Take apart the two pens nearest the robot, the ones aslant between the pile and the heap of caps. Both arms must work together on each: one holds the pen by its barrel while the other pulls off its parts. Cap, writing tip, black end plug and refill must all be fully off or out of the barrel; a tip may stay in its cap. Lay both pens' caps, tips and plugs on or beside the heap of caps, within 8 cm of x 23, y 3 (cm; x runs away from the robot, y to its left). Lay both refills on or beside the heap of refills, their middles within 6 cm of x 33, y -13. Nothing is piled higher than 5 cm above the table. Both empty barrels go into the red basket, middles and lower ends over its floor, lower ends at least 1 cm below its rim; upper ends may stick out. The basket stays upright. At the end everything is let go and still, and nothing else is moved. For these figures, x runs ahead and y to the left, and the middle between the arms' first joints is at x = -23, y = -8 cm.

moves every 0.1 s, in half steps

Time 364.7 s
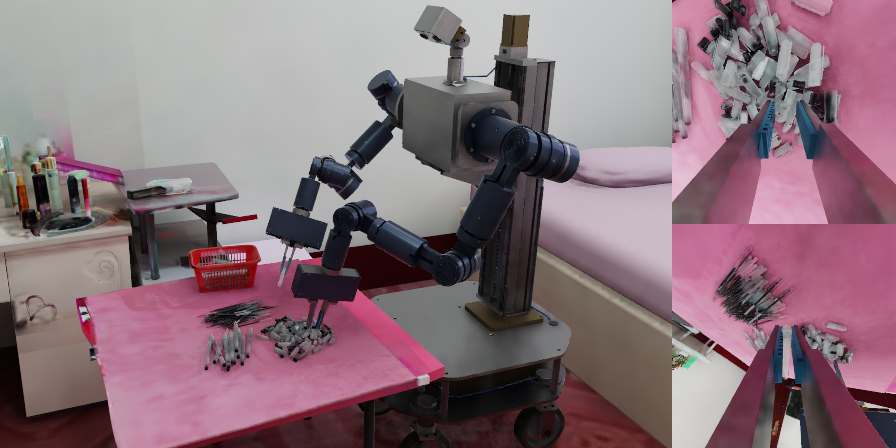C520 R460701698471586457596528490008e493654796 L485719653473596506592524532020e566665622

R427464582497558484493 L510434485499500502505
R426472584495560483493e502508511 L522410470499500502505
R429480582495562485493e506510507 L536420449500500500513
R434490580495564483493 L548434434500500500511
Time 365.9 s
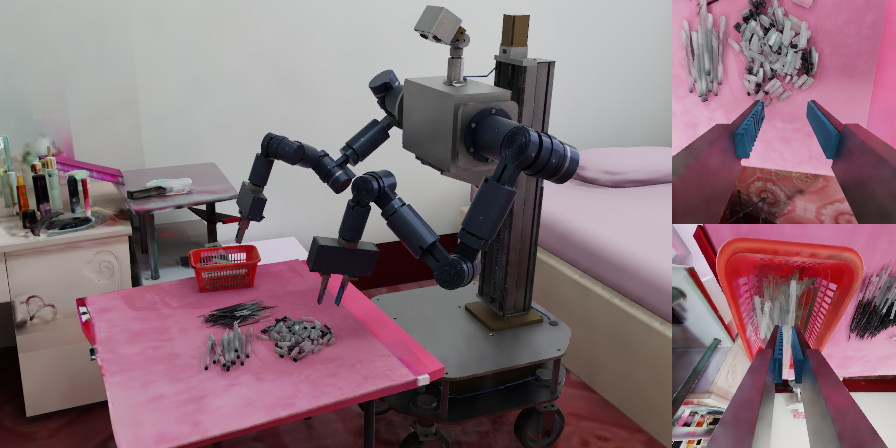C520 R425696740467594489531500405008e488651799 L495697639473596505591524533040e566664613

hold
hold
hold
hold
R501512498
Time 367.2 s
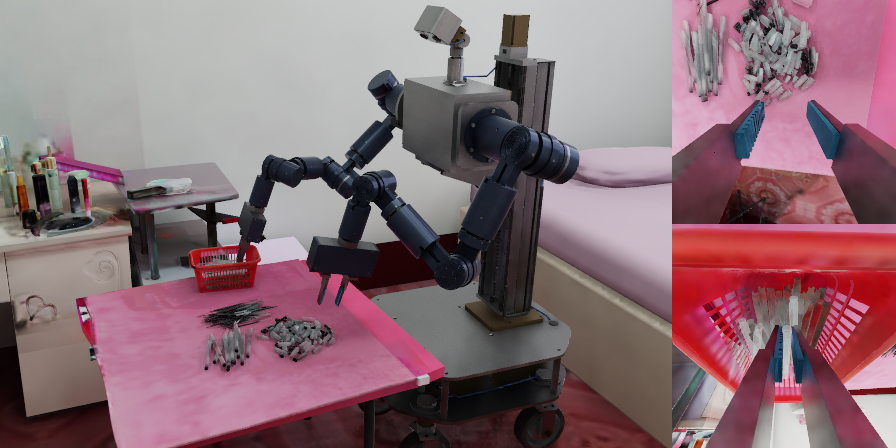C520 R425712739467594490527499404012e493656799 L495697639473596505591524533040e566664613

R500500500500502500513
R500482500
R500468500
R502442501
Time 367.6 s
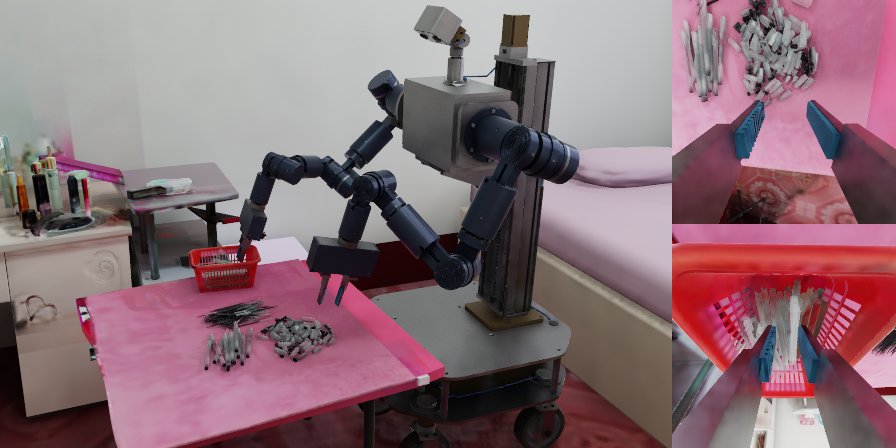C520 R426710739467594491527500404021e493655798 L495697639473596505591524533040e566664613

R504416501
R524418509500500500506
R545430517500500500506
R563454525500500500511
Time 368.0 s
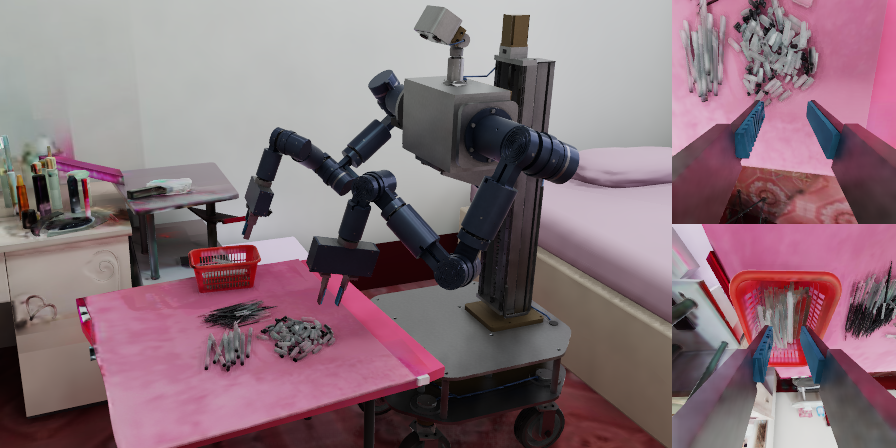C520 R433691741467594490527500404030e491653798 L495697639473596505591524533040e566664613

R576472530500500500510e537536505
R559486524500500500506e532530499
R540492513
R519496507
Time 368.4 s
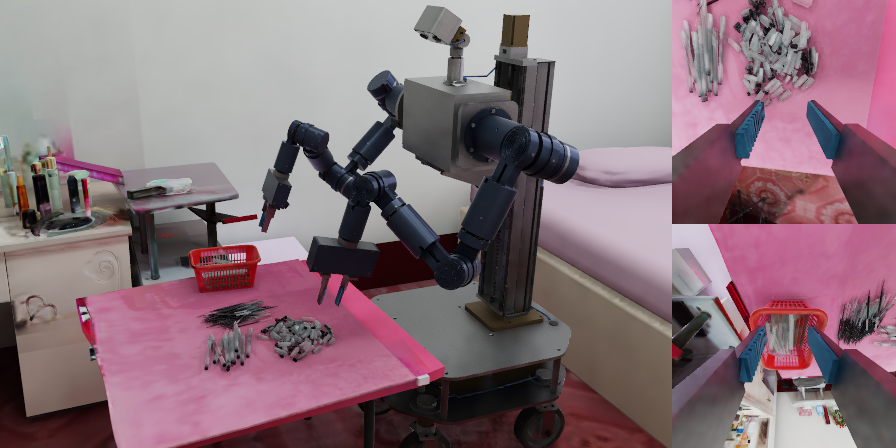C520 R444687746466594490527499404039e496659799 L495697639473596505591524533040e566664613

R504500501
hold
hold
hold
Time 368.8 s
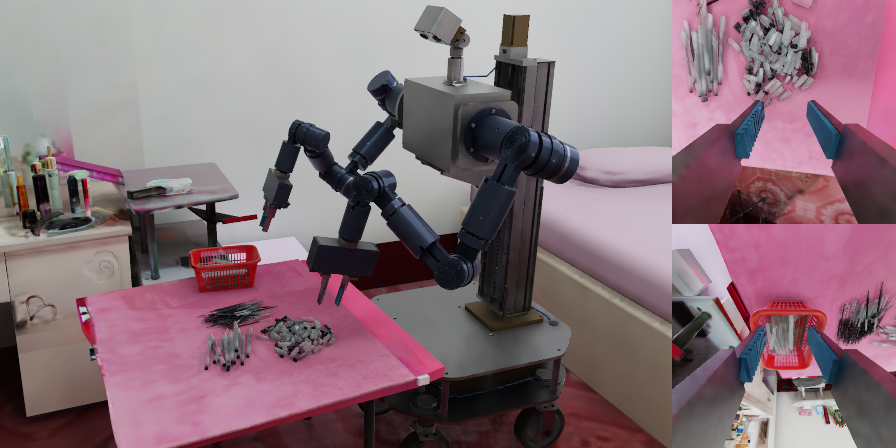C520 R444687746466594490527499404039e496659799 L495697639473596505591524533040e566664613

hold
hold
hold
hold
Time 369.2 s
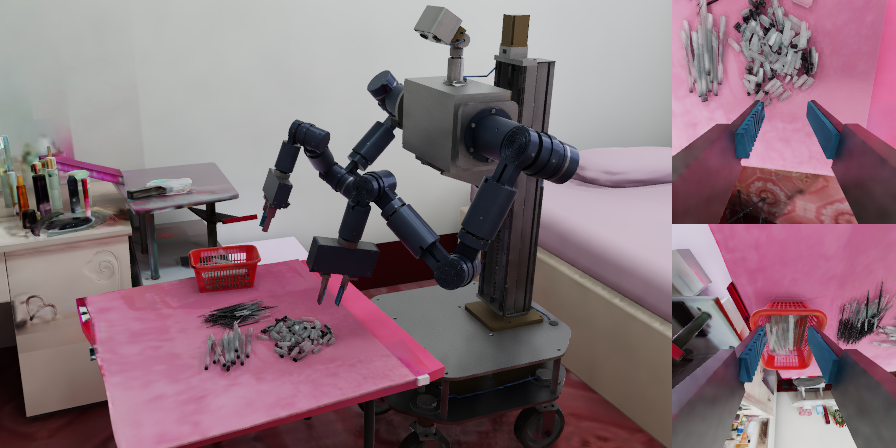C520 R444687746466594490527499404039e496659799 L495697639473596505591524533040e566664613

hold
hold
hold
hold
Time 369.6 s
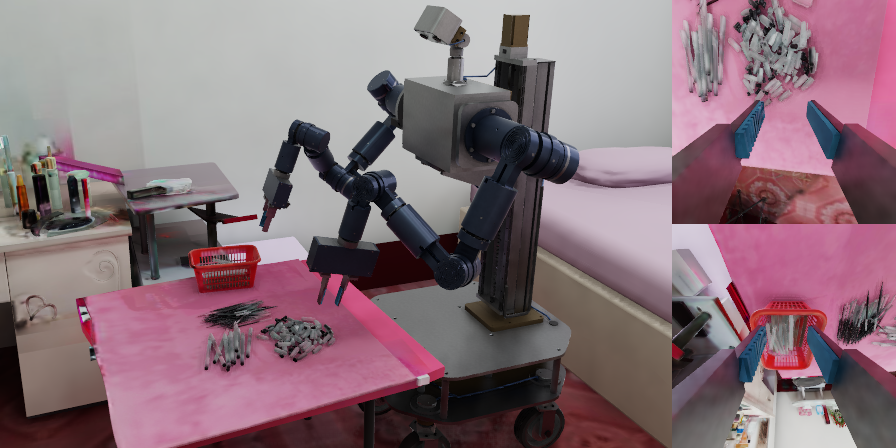C520 R444687746466594490527499404039e496659799 L495697639473596505591524533040e566664613

done
